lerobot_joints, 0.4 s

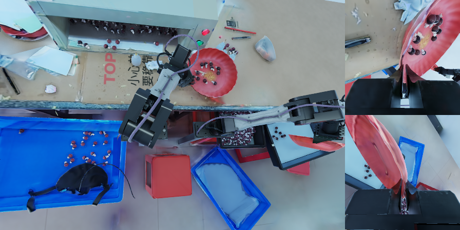R joints -88 126 101 -36 43 27, -88 -670 96, -67 -38 -64, -67 67 31, 6. L joints -28 74 36 -15 23 -57, 216 -51 98, 31 -61 -73, 24 -69 68, 5. Camera -116 205 827, 23 -20 -95, -6 -98 19
{"right_j1.pos": -88.1, "right_j2.pos": 126.5, "right_j3.pos": 100.9, "right_j4.pos": -35.6, "right_j5.pos": 43.3, "right_j6.pos": 27.1, "right_grip.pos": 7, "left_j1.pos": -27.9, "left_j2.pos": 73.6, "left_j3.pos": 36.1, "left_j4.pos": -15.0, "left_j5.pos": 23.3, "left_j6.pos": -57.3, "left_grip.pos": 5}

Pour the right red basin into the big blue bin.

{"right_j1.pos": -96.0, "right_j2.pos": 102.4, "right_j3.pos": 82.5, "right_j4.pos": -38.7, "right_j5.pos": 6.5, "right_j6.pos": 39.4, "right_grip.pos": 0, "left_j1.pos": 5.1, "left_j2.pos": 68.3, "left_j3.pos": 34.9, "left_j4.pos": -44.6, "left_j5.pos": 40.5, "left_j6.pos": -17.7, "left_grip.pos": 0}
